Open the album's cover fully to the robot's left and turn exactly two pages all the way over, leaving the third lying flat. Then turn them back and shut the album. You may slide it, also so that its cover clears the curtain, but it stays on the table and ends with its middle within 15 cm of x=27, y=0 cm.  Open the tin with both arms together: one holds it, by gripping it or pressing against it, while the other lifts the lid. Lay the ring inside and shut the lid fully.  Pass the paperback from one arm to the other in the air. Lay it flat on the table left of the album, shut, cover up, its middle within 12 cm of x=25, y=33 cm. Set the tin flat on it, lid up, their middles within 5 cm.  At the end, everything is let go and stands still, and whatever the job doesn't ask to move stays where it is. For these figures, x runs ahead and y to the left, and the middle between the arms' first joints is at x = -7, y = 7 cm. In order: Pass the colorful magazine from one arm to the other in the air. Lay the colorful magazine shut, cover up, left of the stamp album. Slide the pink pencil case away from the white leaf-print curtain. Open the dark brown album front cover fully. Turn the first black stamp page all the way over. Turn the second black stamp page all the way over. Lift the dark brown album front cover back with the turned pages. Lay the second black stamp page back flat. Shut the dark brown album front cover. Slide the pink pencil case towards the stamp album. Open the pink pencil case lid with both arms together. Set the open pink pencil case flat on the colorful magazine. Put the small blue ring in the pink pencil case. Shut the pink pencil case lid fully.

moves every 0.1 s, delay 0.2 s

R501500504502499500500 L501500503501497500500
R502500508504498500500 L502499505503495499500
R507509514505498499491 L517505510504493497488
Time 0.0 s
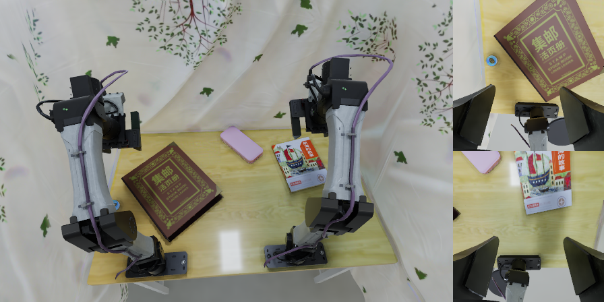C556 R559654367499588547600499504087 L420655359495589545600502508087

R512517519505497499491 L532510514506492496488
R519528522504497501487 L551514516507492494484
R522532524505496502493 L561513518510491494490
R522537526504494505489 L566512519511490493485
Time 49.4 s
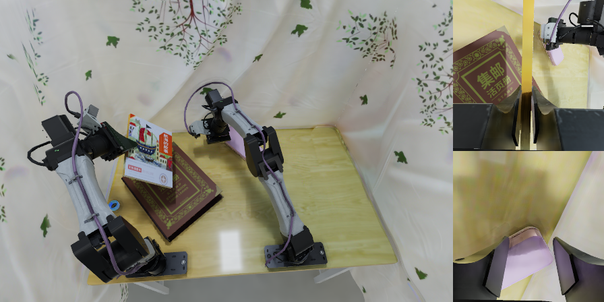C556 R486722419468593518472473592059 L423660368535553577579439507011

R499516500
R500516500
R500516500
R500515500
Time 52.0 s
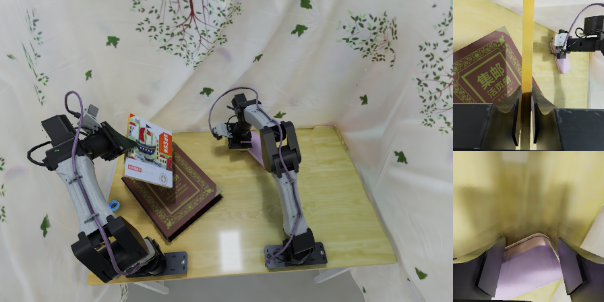C556 R511728411469595507484488598069 L423660368535553577579439507011

R546494475494503495500
R546494475496503496500
R546493475497503496500
R545493477499503496500
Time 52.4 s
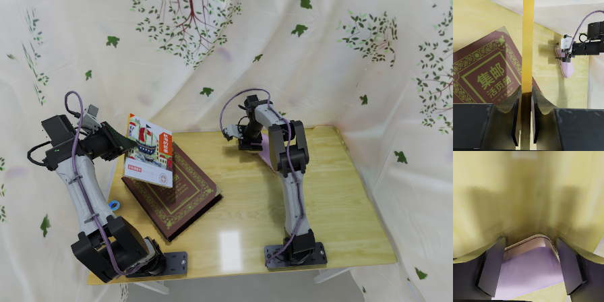C556 R522729407470596502490494599069 L423660368535553577579439507011

R543492480500503496500
R542491482502503497500
R542491483502502497500
R542491484503503497500
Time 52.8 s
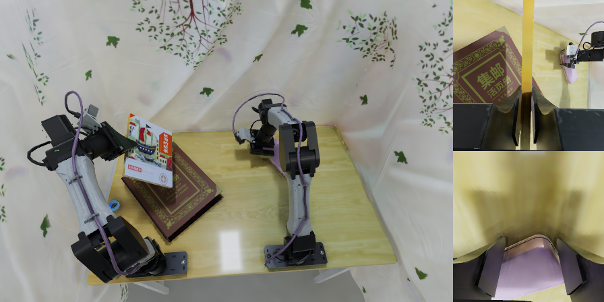C556 R533729400471596500495499600069 L423660368535553577579439507011

R542491485503503496500
R541491484503502496500
R541491484503502496500
R542491483503502496500
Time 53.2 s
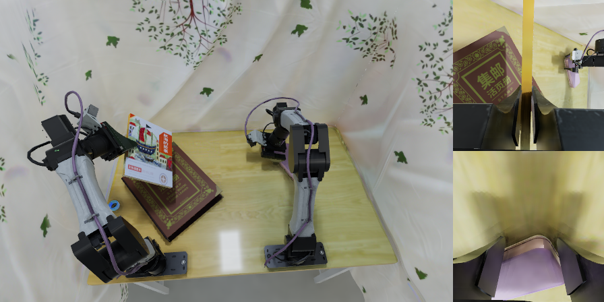C556 R544729396471596500501500600069 L423660368535553577579439507011

R542490483503503496500
R541491483503503496500
R536491485502502496500
R530491487502502496500
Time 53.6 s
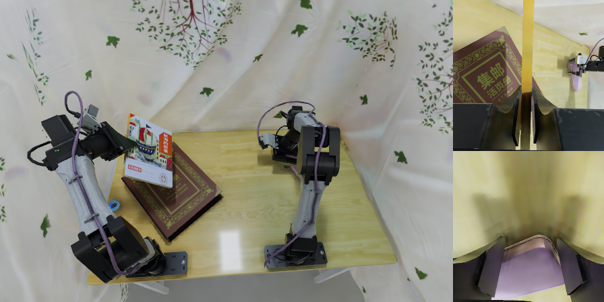C556 R556729390470595502507500600069 L423660368535553577579439507011

R519491489502500496500
R511492488501500496500
R503487490500499496500
R499483491499499496500
